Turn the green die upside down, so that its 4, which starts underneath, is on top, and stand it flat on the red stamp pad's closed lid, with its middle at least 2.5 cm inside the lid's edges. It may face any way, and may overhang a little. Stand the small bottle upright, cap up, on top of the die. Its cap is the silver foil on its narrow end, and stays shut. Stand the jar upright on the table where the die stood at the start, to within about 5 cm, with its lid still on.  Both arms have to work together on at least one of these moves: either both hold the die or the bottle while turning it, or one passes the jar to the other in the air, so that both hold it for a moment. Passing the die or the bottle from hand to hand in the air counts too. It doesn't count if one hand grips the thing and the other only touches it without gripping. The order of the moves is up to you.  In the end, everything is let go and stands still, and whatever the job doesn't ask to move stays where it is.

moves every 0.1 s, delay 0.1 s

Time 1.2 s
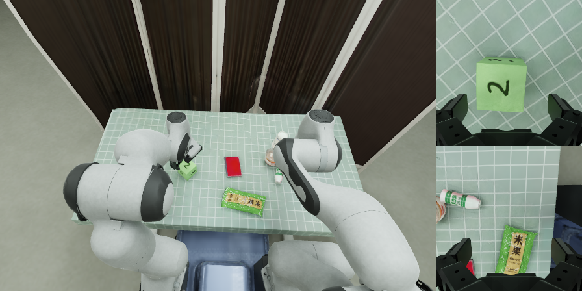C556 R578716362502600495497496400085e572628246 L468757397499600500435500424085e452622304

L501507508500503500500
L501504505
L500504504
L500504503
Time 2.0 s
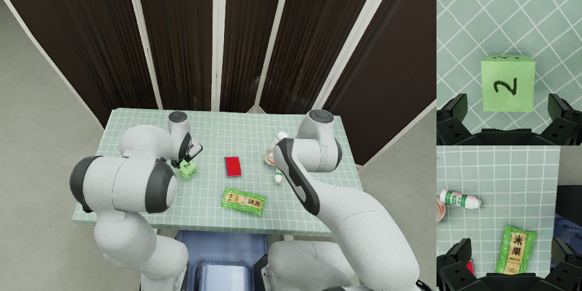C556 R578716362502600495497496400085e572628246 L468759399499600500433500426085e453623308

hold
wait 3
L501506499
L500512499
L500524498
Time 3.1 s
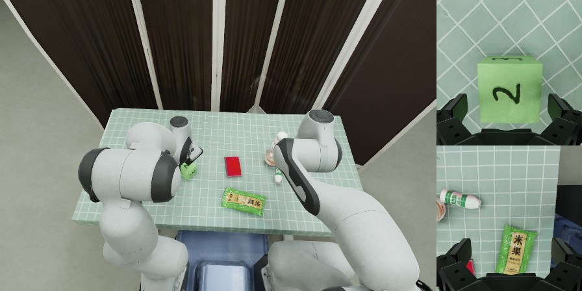C556 R578716362502600495497496400085e572628246 L468769400499600501433500426085e455626316

L501526497
L501516498499500499460
L502507499500500499460
L502502500500500499460
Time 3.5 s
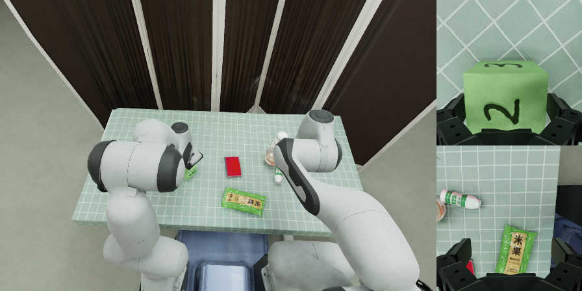C556 R578716362502600495497496400085e572628246 L467776399499600500433499426072e456628322

L502499501500500499460
L502499500500500499460
L502500500500500499460
L502500499500500500460
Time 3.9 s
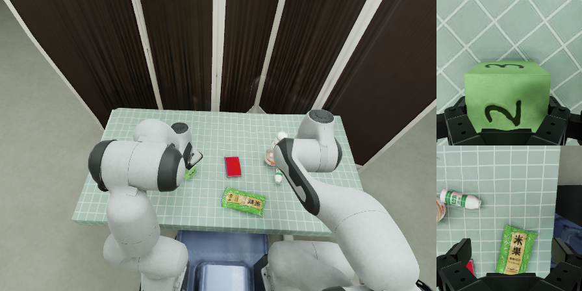C556 R578716362502600495497496400085e572628246 L468776399499600500433500426065e456628322

hold
hold
hold
hold
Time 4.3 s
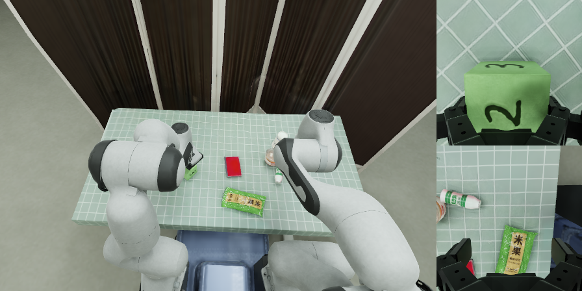C556 R578716362502600495497496400085e572628247 L468776399499600500433500426065e456628322

R495502504500500505500 L499490500
R489505508500500509500 L498479500
R477510517501500520500 L502465500498498496490
R467515524501500529500 L506452498496497492490
R459520531501500536500 L516448497493494483490
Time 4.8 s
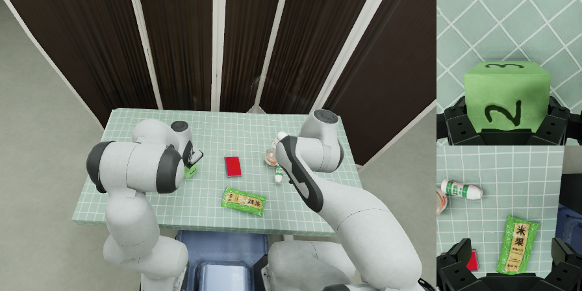C556 R573717365487599498496497400085e575627250 L469771400502600499434501425065e455627319

R455523536500500539500 L523449497490492475490
R454524539500500541500 L530457497487490468490
R454525541500500541500 L534465498486489464490
R455525542500500541500 L536471500485488461490
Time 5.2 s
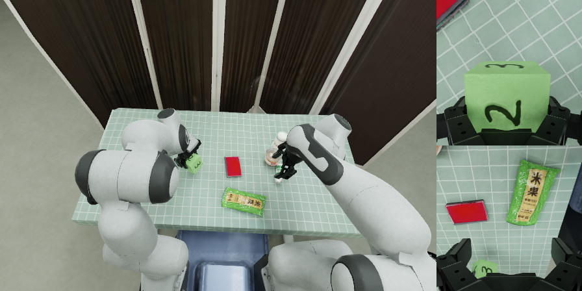C556 R559722374446584501496498400085e581623264 L477757400531594490445509417065e452625314

R455526543501500540500 L538474502485488460490
R455526543501499540500 L538476504485488460490
R455525542501498540500 L537478506485489460490
R457526544502498540500 L537478507485489460490
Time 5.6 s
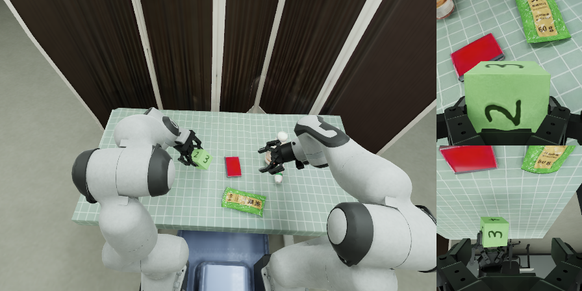C556 R545727384415552504494499400085e581622288 L488749399568572484464514408065e450627319

R458528545502499539500 L536477507485488459490
R463529541502499535500 L536477507485488459490
R467529537502499531500 L535476507485488459490
R476524529502498524500 L532478507487489463490
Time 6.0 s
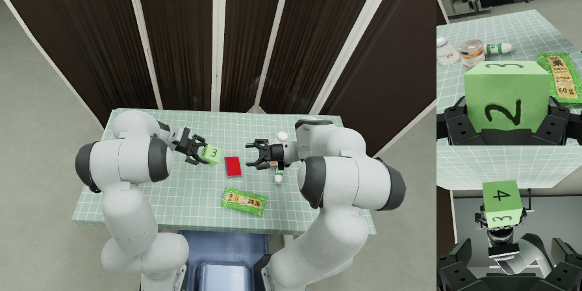C556 R533733394402517506494499400085e575629316 L499743400592536487483508402065e447631328

R482517523502498519500 L529480506489491466490
R490509516502499512500 L522483505492493474490
R496503511501499508500 L516485504494495479490
R499499507501499505500 L509488503497497486490
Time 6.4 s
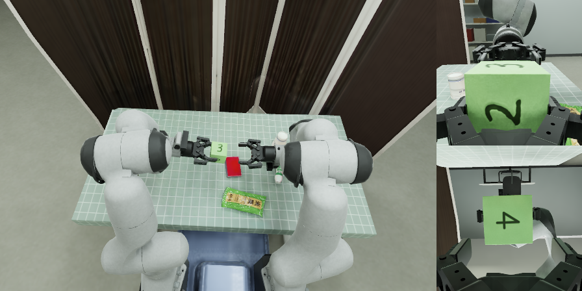C556 R528738399400503505495499400085e571637331 L507739402600508494494500400065e445636335

R500497504501500503500 L504489502499499491490
R500497503 L501491501500500495490
R499498502 L501491501501501496490
L501492500501501496490
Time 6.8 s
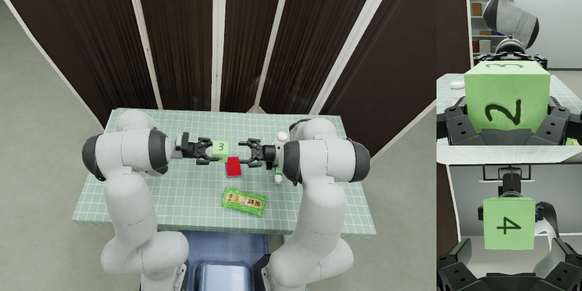C556 R528737400400501505495499400085e571638332 L508739402600503496496499400065e445638337

L501492500501501496490
L501494500
R500502500 L500497500
hold
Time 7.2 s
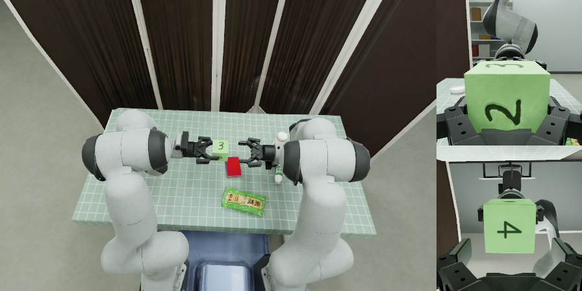C556 R528737400400500505495500400085e572638332 L508737402600501495495499400065e444638337

hold
hold
hold
hold
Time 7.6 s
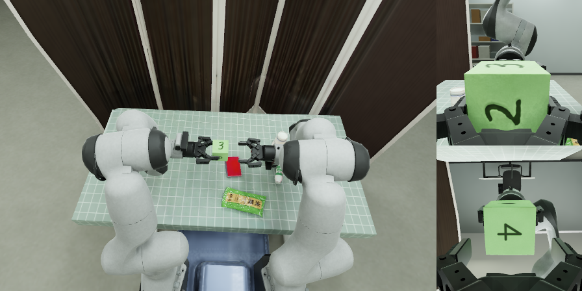C556 R528737400400500505495500400085e571639333 L508737402600500495495500400065e444638338

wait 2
R493500500
R486500501
R475501501
R466502501
R462504501
R462505501
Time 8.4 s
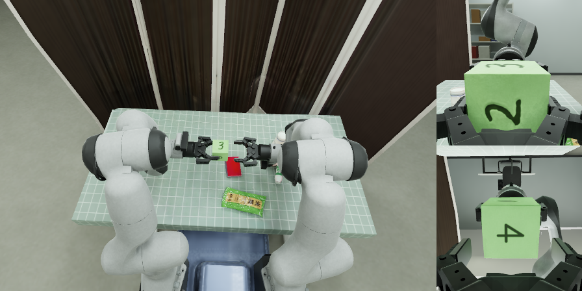C556 R520736401400497505495500400085e570639333 L508737402600500495495500400065e444638338

R469505500500500497500
R476505501499500497500
R486504501499501497460
R493505502499501496460
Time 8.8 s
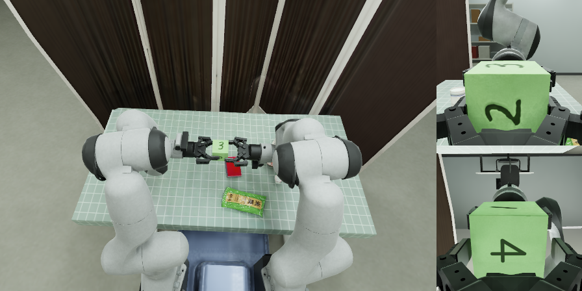C556 R512736401400497503496500400081e567639333 L508737402600500495495500400065e444638338

R497505502499501496460
R499504501499501496460
R498504499499500497460
R498504499499500497460
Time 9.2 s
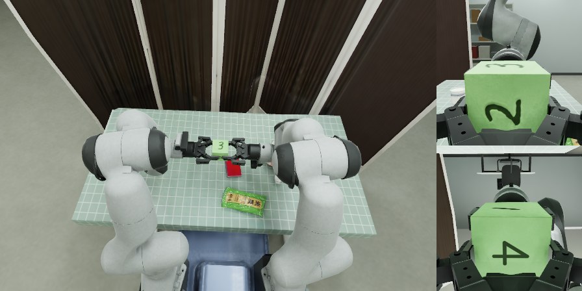C556 R512736402400497504496501400065e567639333 L508737402600500495495500400065e444638338

R498504499499500497460
R498504499499500497490
R498504499499500497490
R499504499
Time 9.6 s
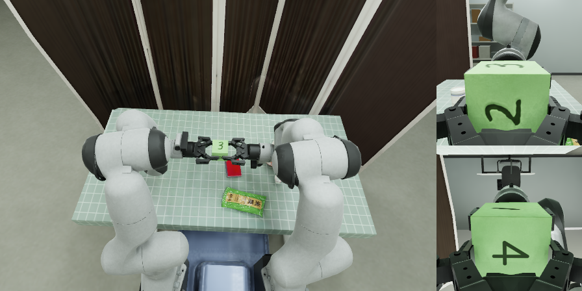C556 R511736402400498504496500400065e566639332 L507737402600500495495500400065e444638338

R499503499 L502499499
R500503499 L503499499500501501519
R500503498 L503499499500501501519
R500503498 L503499499500501501519
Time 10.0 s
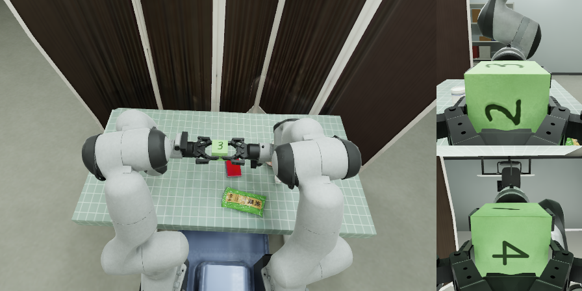C556 R511737402400499504496500400065e566639332 L508737402600500495495500400072e444638338

R500500498 L502499499500500501513
R502497498
R503496498 L498500500
R503496498 L498501500
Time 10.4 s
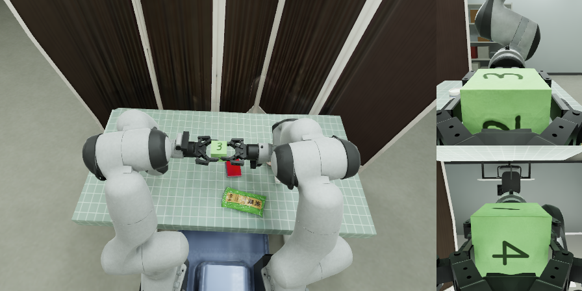C556 R510738402400501504496500400065e566639332 L509736402600500494494500400084e444638338

R503496498 L498501500
R502496498 L498502500
R501495499 L498502500
R501495499 L498502499
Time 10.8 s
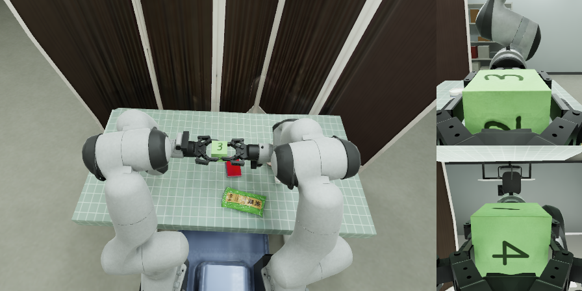C556 R511738402400501505495500400065e566638332 L508737402600500495495500400084e444638338

R501496499
R503500500500500496490 L490500500
R505505500500500490490 L481499501
R508512502501499480490 L471499503498495506500
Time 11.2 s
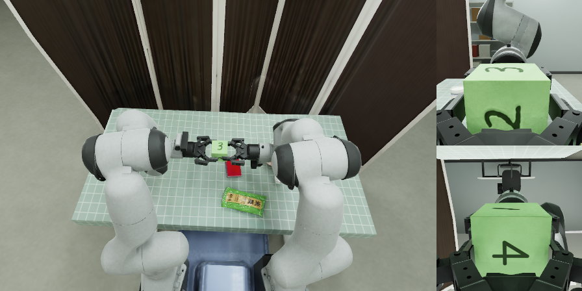C556 R512738402400501504496500400065e566637330 L507737403600501496496500400084e444637336

R509517503501498471490 L465497504496491511500
R510520503501498464490 L464495505494484520500
R510521504502498460490 L466492504493479527500
R511522503502498458490 L472488504492475530500
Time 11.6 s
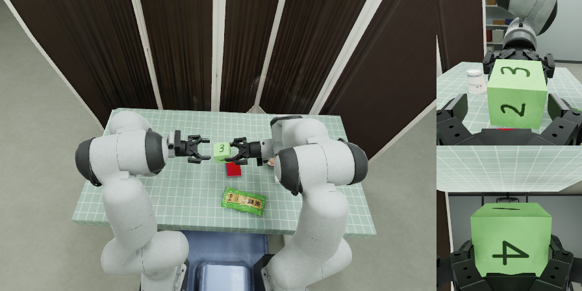C556 R515743403404528502498500400065e566634325 L497739406599515507508496400084e444633330

R513523503502498457490 L477485502492473532500
R514524503502498457490 L483485500493475529500
R514525504503498457490 L488486498493477526500
R514527504503498457490 L492490497495483520500
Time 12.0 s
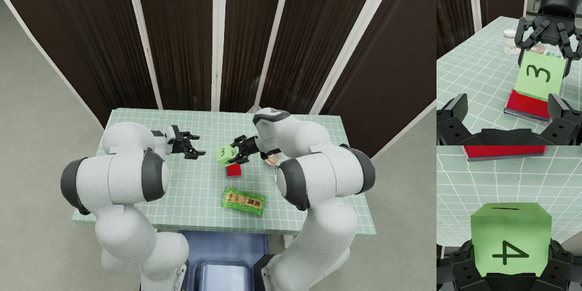C556 R520750404429570499501500400065e564629315 L487736410581550532539496408084e448623307

R513527505503497457490 L495494498496487515500
R512527506503497458490 L498498498498493508500
R511527507504498459490 L500500499499497504500
R509526509504498463490 L502502500
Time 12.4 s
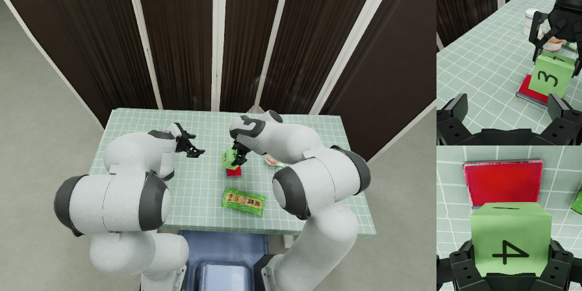C556 R525757403466594497505498400065e559628313 L485734409570560540550500413084e451621297

R507527510504498467490 L503502501
R504524511504499474490 L504502501
R501519513504499480490 L505501502
R499513515504499488490 L505501502
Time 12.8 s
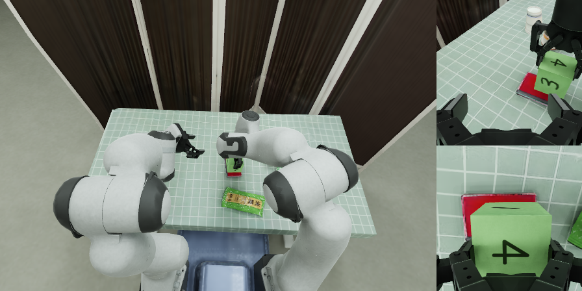C556 R527762402492600496506497400065e555629313 L485734409569560540550500413084e451621296

R497508516504499493490 L504501502
R497505515503499496490 L502501502
R497503514503499497490 L500501503
R495503513503499498490 L500500503
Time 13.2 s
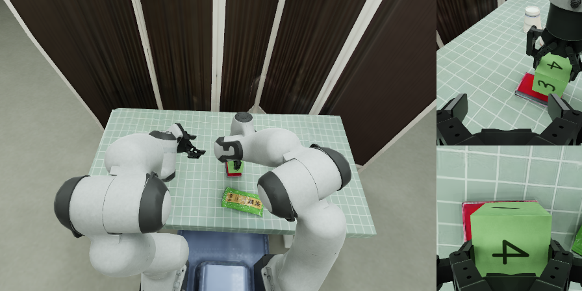C556 R528764403498600497506497400065e552631314 L486734409569560539549500413084e451621296

R494503512503499498490 L500500503
R494504510502499498490 L500501503
R496504507 L500501502
R498503504 L500501502
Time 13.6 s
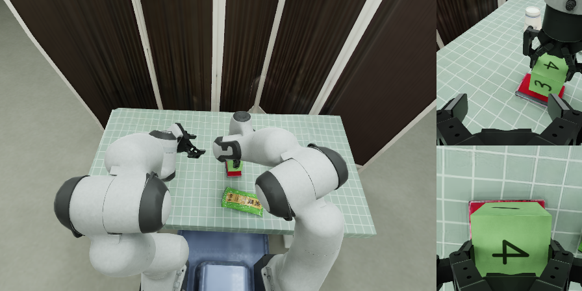C556 R526765405500600499506499400065e551631315 L486734409569560539549500413084e451621296

R500501502
hold
R502498499
R501498499
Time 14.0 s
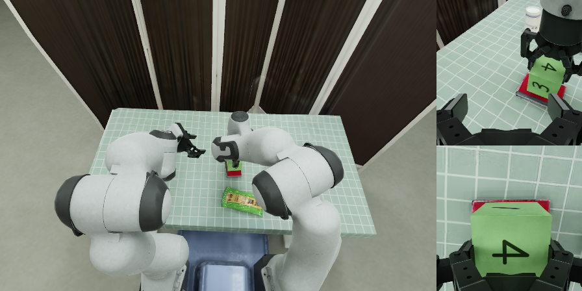C556 R526766406501600499506499400065e549632316 L486734410569560539549500413084e451621297

R500498498
R500498498
R500498498
R500498498
R500498498
R500498498
R500499498
R500499498
R500500497
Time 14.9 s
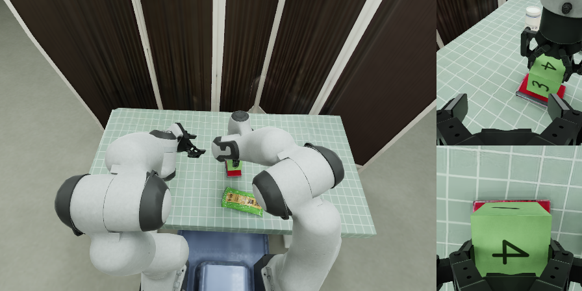C556 R526765406500600500506500400065e550632316 L486735410569560539549500413084e451621297

R500500497
R500500497
R500501497
R500500498
R500500498
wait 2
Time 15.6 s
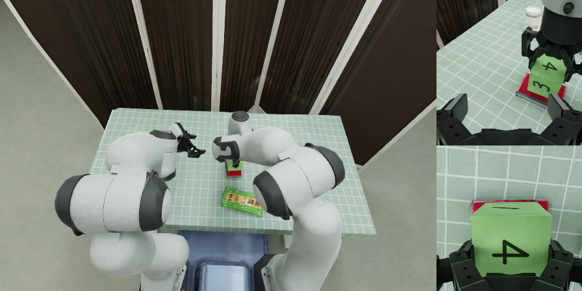C556 R526765406500600499506499400065e550632315 L486735410569560539549500413084e451621297

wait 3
R499505495
R498510489
R498515490
R498518494
R499514499502501501519
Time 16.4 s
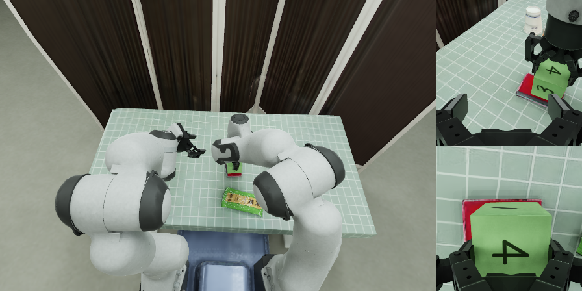C556 R526768402501600498507498400065e550632315 L486735410569560539549500413084e451621297

R499511503502501501519
R499508505502501501519
R498507505502501501512
R498507505
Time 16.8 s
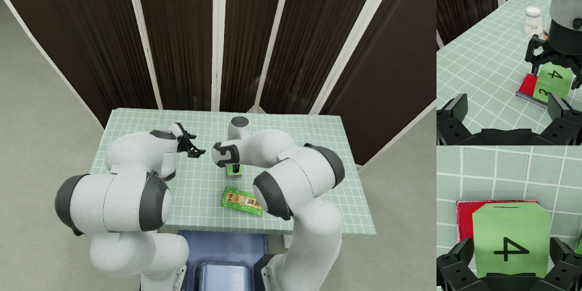C556 R526769401500600498507498400084e550632315 L486735410569560539549500413084e451621297

R498507505
R498506504
R499505503
R499503502
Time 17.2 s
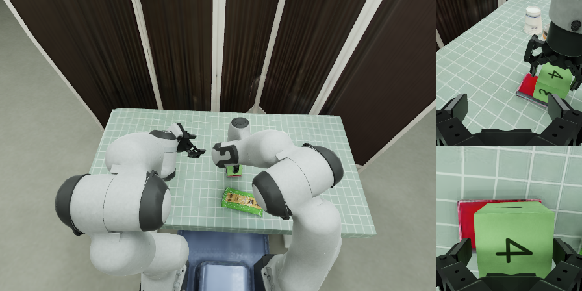C556 R526770402500600500506500400084e549632316 L486735410569560539549500413084e451621297

R499501502
R499499502
R498498502
R498489502
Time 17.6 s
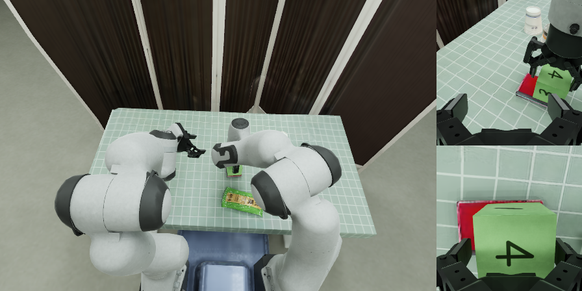C556 R526771402500600500506500400084e549633316 L486735410569560539549500413084e451621297

R499479502
R504463499499498499500
R509448495499496499500
R530451489499488498500 L510501501500502500500
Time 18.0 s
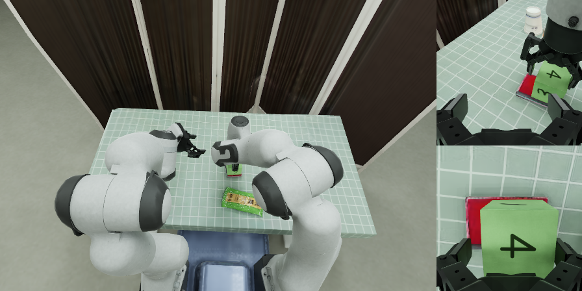C556 R525767404499600501508501400084e550632315 L486734410569560539549500413084e451621297

R548461483500482497500 L520501503500504499500
R571478475500472496500 L545501507500510499500
R586492468500466496500 L566501512500514498500
R593499465500462496500 L585503517499518497500
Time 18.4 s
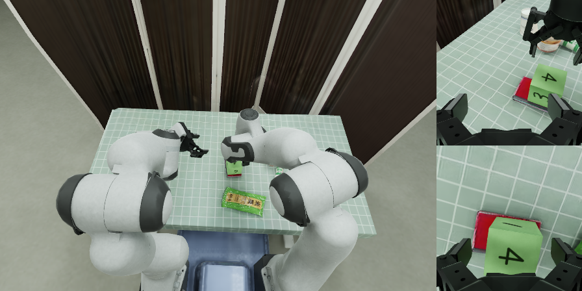C556 R541757403503600503533502405084e561626308 L494733410572560535543501410084e452621299

R593500466502460497500 L595506521498520496500
R589500467503458497500 L598513523498522495500
R586499467503458498500 L597520525498524495500
R582499468503458498500 L592535526498526495500
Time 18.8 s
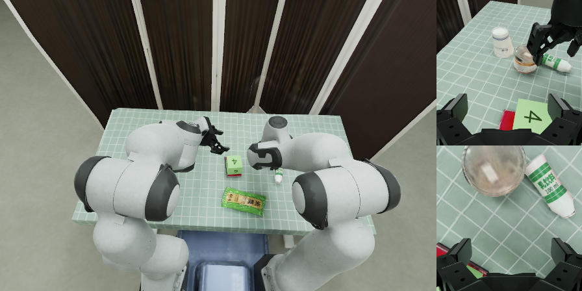C556 R571758396506600506568500426084e573623302 L523732412579558520523501403084e456625311

R579500469504459498500 L588547526498527495500
R568500472504463498500 L580562525498528494500
R557500475503468499500 L574573524499529494500
R540499480502475499500 L562575522500527494500
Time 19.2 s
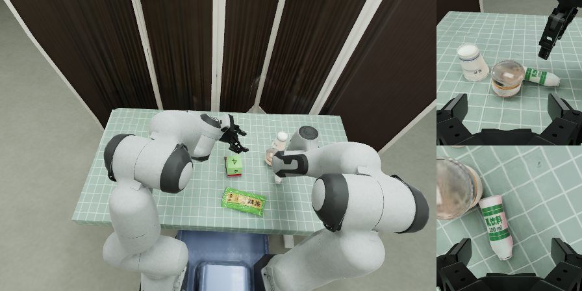C556 R593759390506599510588499453084e580622297 L544741415583556499500499400084e462633328

R527499484502480500500 L554572521500525494500
R512499488501487500500 L541558518501519495500
R503500490501492501500 L532544515501515495500
R497500492501496501500 L522527511501510496500
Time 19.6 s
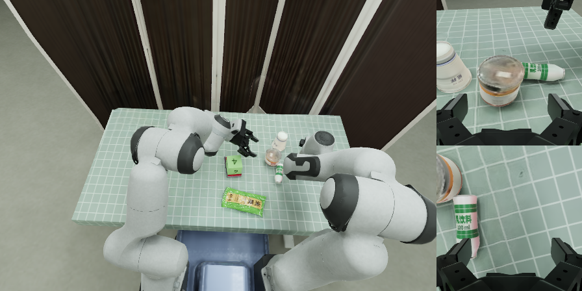C556 R603759387505599512596499471084e584622295 L559761419583552479477498403084e468650348

R496500493 L514515507501507497500
R496500492 L508508504501505498500
R496500492 L506506501501504498500
R496499493 L504506499501504499500
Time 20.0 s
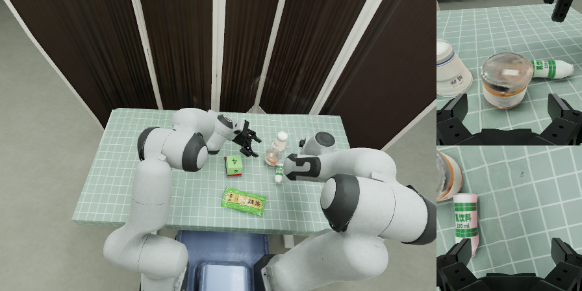C556 R603759387505599513596499472084e584622294 L561763421583551477474499403084e469656352

R497499495 L504507498500503499500
R498498498 L503508499
L502507500
L501505500
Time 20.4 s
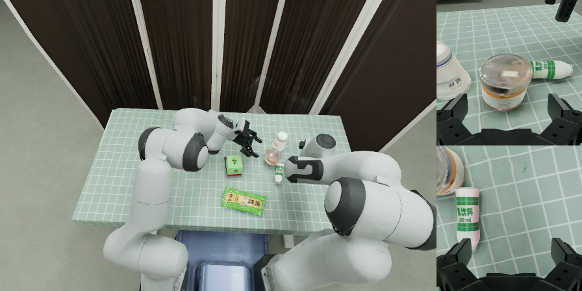C556 R602759385504599514596500473084e585622292 L562764421583550475472499404084e470657353

hold
hold
L499498500
L499498500
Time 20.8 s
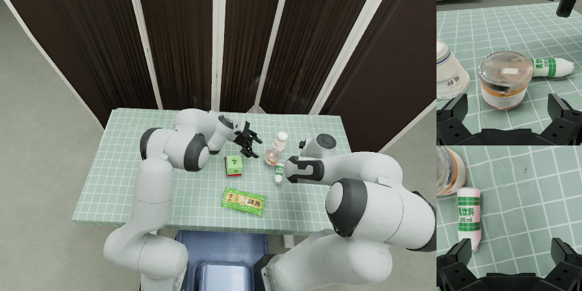C556 R602758385503599514596500473084e586622292 L563765421583550475471499404084e470659353

L499498499
L499498499
L499498499
L499498499
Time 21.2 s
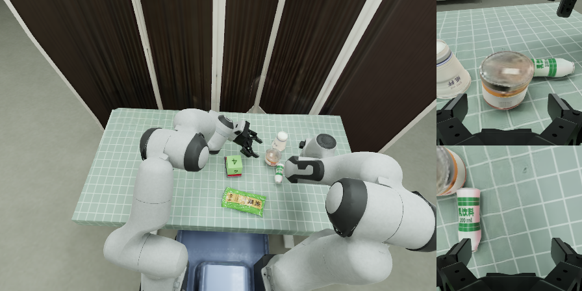C556 R602758385504599514596500473084e586622292 L563765421583550475471499404084e470658353

L499498499
L499498499
L499498499
L499498499
L499499499
hold
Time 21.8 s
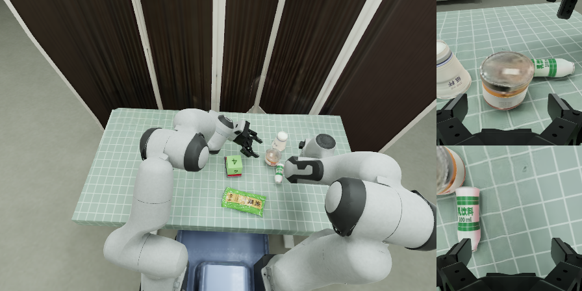C556 R602759385504599513596500473084e585622292 L563765421583550475471500404084e470658353

R501499502
L499500498
L499500498
L499500498
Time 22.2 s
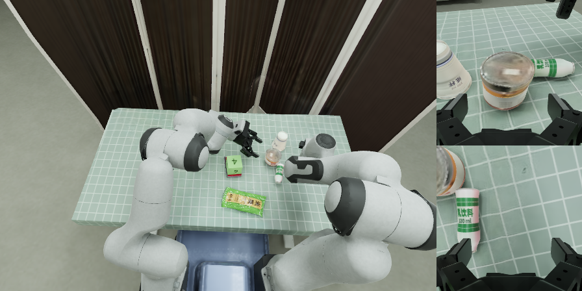C556 R602759385504599514596500473084e585622292 L563765421583550475471500404084e470658353

hold
hold
hold
hold
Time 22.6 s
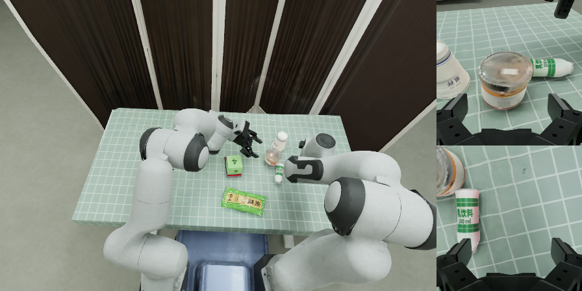C556 R602759385504599514596500473084e585622292 L562765421583551475471499404084e470658353

hold
L507505500
L513511499
L522519498
L530528498
L536533500
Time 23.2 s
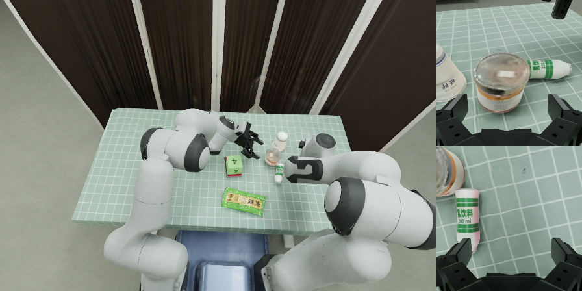C556 R602759385504599514596500473084e585622292 L565767418582551473470499405084e472659353

L540535503
L540530506501498498500
L538526508501497498500
L534520509501497498500
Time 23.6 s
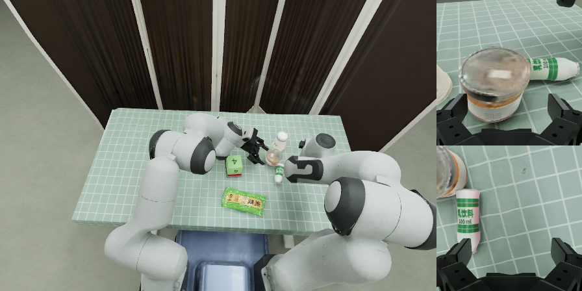C556 R602759385504599514596500473084e585622292 L574774415581552472468498405084e477664354

L531516509501497498500
L529512508501497498500
L527511508500496498500
L522510508500496498460
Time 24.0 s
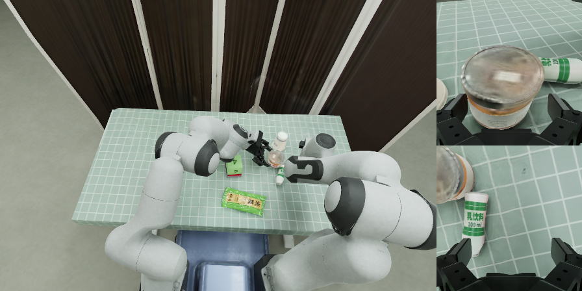C556 R602759385504599514596500473084e585622292 L580777414581552472468499405084e480667355

L517509509500496498460
L512508510500497498460
L510508510500497498460
L509508510500497498460
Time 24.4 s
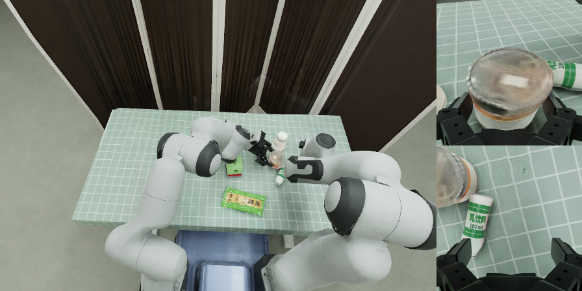C556 R602759385504599514596500473084e585622292 L582777414581551473469499405074e481669355

L508508509500497499460
L505508507
L503508505
L501508503
